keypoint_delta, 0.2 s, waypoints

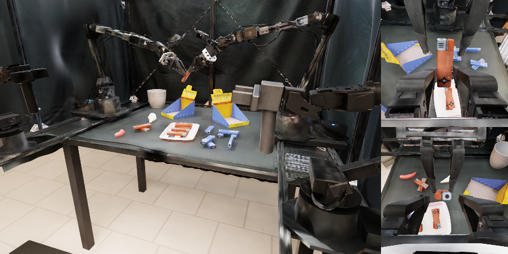R 9 77 1044, -77 57 28, 34 0 94, 47. L -26 93 1053, 78 56 -29, -31 -6 -95, 24. Camera 350, 0 32 95, 100 0 0

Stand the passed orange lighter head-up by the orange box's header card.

R500500500502500504499500496 L502503499505504524490501479
